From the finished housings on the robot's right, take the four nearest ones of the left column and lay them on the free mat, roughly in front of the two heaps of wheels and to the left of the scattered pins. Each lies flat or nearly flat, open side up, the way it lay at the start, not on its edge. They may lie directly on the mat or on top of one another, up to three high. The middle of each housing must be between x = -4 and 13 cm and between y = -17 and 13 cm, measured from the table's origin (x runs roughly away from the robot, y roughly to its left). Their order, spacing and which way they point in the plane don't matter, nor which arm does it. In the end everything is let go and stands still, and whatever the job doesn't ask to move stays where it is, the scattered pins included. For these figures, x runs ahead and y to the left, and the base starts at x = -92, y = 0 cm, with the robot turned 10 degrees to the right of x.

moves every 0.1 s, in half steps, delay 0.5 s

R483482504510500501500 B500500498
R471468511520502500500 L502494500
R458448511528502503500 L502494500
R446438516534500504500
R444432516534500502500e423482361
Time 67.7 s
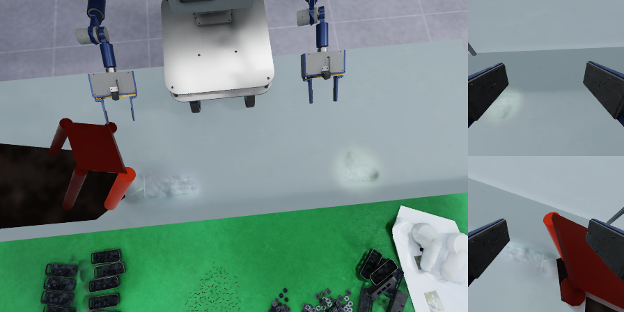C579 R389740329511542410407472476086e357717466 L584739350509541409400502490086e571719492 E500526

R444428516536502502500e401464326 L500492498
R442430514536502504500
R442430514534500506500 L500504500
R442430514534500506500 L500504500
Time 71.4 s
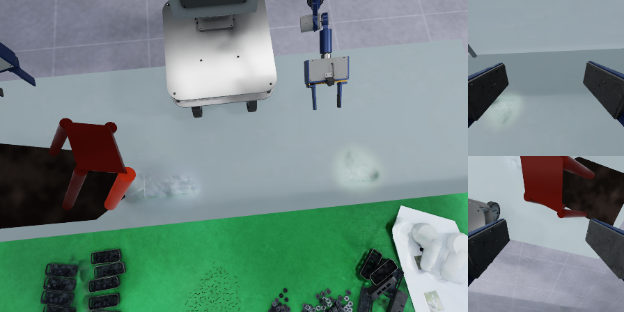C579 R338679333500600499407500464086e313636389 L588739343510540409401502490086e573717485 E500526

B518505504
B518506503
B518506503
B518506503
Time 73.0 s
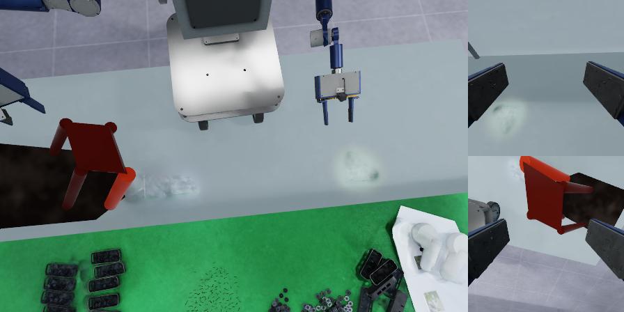C579 R349679312500600499408500462086e322636366 L598739328512540409401502487086e579717470 E500526

B518506504
B518506504
B518505504
B518505504
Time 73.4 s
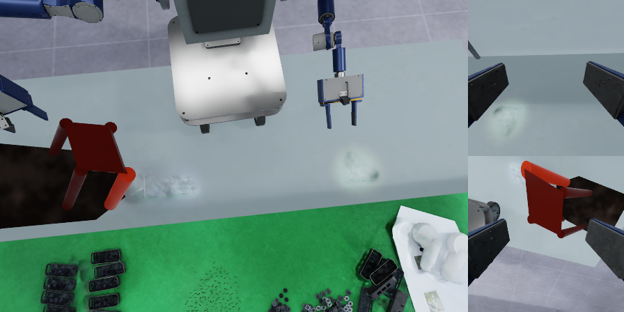C579 R352679306500600499408500461086e325636361 L601739325513540409401502487086e581717466 E500526

B518505503
B518506503
B518506504
B518506504
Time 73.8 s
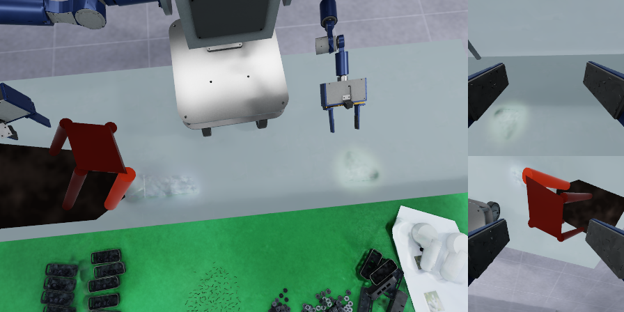C579 R355679301500600499408500460086e327636355 L603739321514540409401502486086e583717462 E500526

B518506504
B518505504
B518505504
B518505503
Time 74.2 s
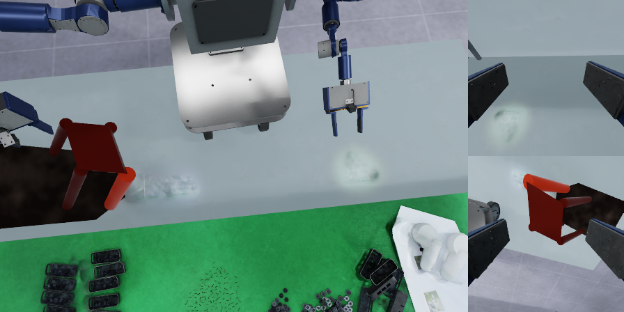C579 R357679296500600499408500460086e329636350 L606739317514540409401502485086e584717459 E500526

B518506503
B518506503
B518506504
B518505504
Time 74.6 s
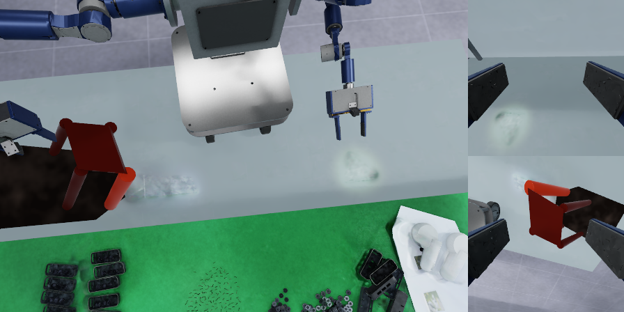C579 R360679290500600499409500459086e332636344 L609739314515540410401502485086e586717455 E500526

B518505504
B518505504
B518506503
B518506503
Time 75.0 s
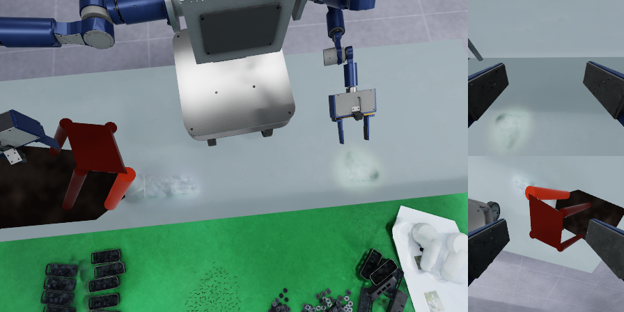C579 R363679285500600499409500459086e335636339 L611739310516540410401502484086e588717451 E500526

B518506503
B518505504
B518505504
B518505504
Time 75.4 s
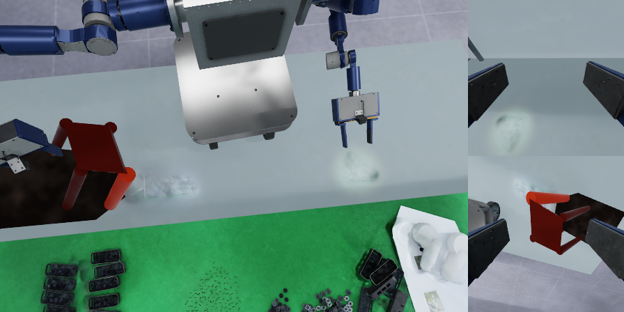C579 R366679280500600499409500458086e337636333 L614739307516540410401502483086e590717447 E500526

B518506504
B518506504
B518506503
B518505503
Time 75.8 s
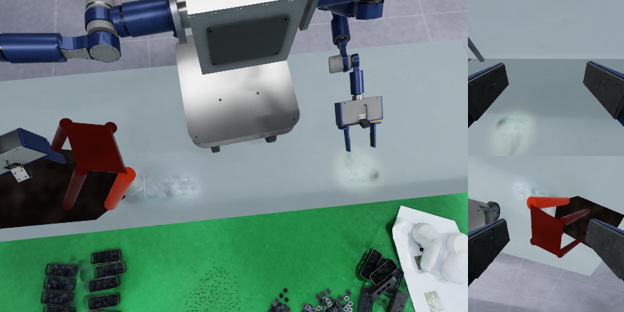C579 R369679274500600499410500457086e340636328 L617739303517540410402502483086e592717444 E500526

B518505503
B518505504
B518506504
B518506504
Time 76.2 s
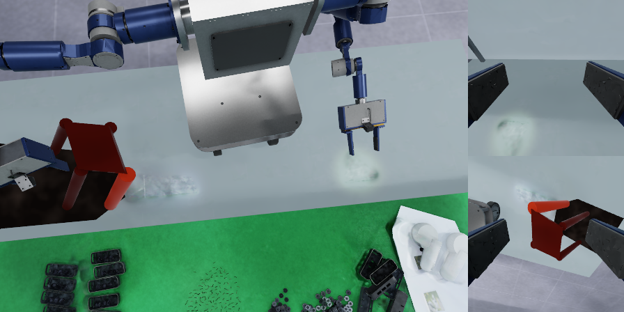C579 R372679269500600499410500457086e342636322 L620739300517540410402502482086e593717440 E500526

B518506504
B518505503
B518505503
B518505504
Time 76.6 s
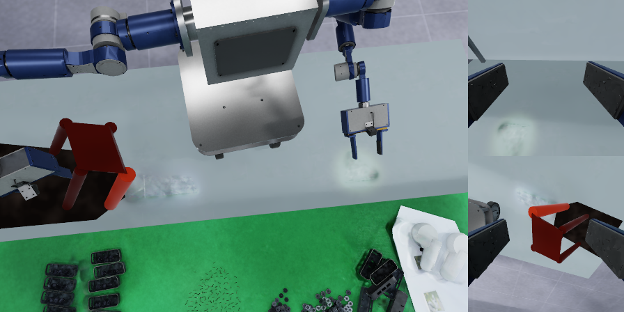C579 R375679264500600499410500456086e345636317 L622739296518540410402502481086e595717436 E500526

B518506504
B518506504
B518506504
B518505503
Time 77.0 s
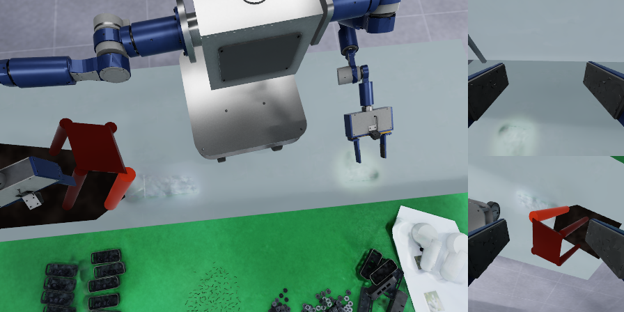C579 R378679259500600499410500455086e348636312 L625739293519540410402502481086e597717433 E500526

B518505503
B518505504
B518505504
B518506504
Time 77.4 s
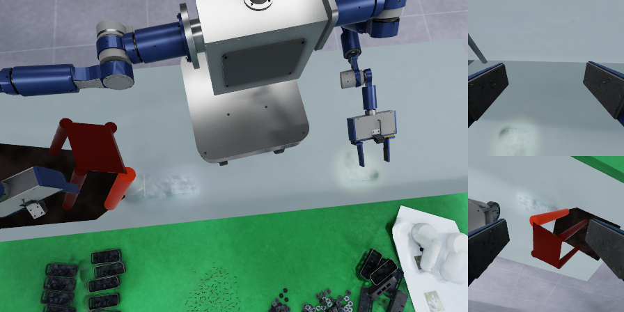C579 R381679254500600499411500455086e351636306 L628739289519540410402502480086e599717429 E500526

B518506504
B518506503
B518505503
B518505504
